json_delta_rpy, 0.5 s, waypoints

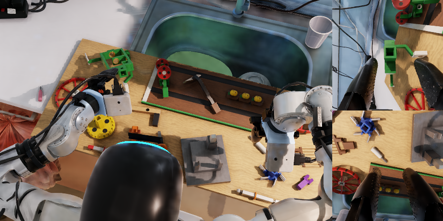R 255 -203 147, 10 5 -99, -14 99 4, 31. L 359 148 121, 86 -29 -41, -47 -16 -87, 50. Camera -90 -50 860, 47 8 -88, 16 -99 0

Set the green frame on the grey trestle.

{"right": {"position": {"x": 0.0, "y": 0.0, "z": 0.3}, "rotation": {"roll": -0.1, "pitch": -0.1, "yaw": 0.0}}, "left": {"position": {"x": 43.2, "y": -6.7, "z": -13.1}, "rotation": {"roll": 0.2, "pitch": -0.6, "yaw": 0.8}, "grip": 0.54}}
